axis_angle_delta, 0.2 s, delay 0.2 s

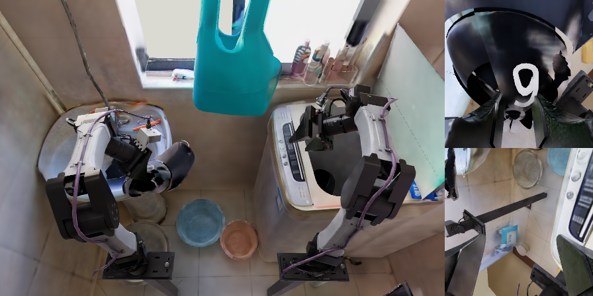R 333 -236 989, 29 66 -69, 11 -74 -66, 87. L 248 274 920, 9 -49 -87, -74 -62 27, 31. Camera -160 24 1664, 57 -1 -82, 1 -100 1

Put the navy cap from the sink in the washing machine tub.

right position: -2.3 6.5 0.1; rotation: 0.80 0.55 0.25 19.5
left position: 3.7 -6.4 1.5; rotation: -0.29 -0.68 -0.67 19.7; gripper: 0.0
